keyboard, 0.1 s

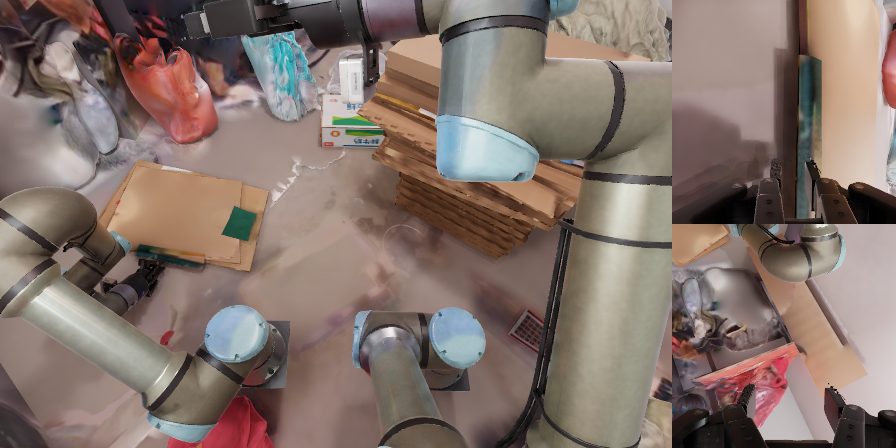R -121 249 374, -91 33 25, -38 -44 -81, 60. L -555 1169 489, 15 61 78, 12 -79 60, 22. Camera 1202, 1 87 49, 100 -1 0

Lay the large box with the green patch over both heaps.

R> a11 f25 w16 k11 q1 j3 L> d1 f1 w5 x1
